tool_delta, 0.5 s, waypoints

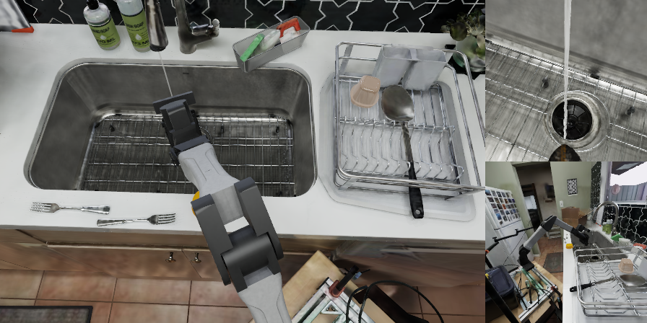R -148 785 454, -25 68 69, 94 0 34, 28. Camera 1001, 0 89 45, 100 0 0

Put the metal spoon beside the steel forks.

R560440454521504483494
